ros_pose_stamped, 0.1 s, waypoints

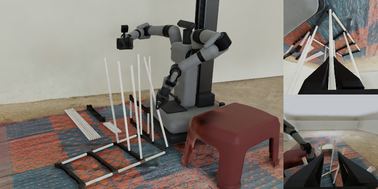R 398 42 636, 8 100 1, 100 -8 1, 39. L 282 226 300, 36 -16 -92, 42 91 0, 11. Camera 915 1701 966, -32 -88 -34, -94 34 0
right_pose: {position: {x: 0.3982, y: 0.0417, z: 0.6361}, orientation: {x: -0.515, y: -0.482, z: -0.522, w: 0.480}}
right_gripper: {position: 0.0387}
left_pose: {position: {x: 0.2820, y: 0.2257, z: 0.2998}, orientation: {x: 0.209, y: 0.957, z: -0.041, w: 0.196}}
left_gripper: {position: 0.0110}

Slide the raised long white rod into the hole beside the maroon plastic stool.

right_pose: {position: {x: 0.3982, y: 0.0416, z: 0.6361}, orientation: {x: -0.515, y: -0.482, z: -0.519, w: 0.483}}
right_gripper: {position: 0.0403}
left_pose: {position: {x: 0.2757, y: 0.2167, z: 0.2969}, orientation: {x: 0.208, y: 0.957, z: -0.038, w: 0.200}}
left_gripper: {position: 0.0000}
